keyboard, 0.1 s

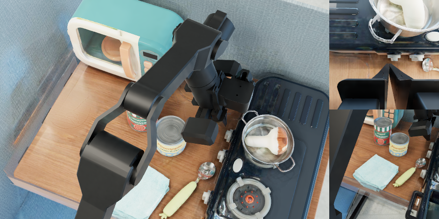R 116 803 412, 36 92 -18, -37 -3 -93, 0. Camera 850, 0 88 48, 100 0 0

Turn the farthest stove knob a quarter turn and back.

> d2 f2 s1
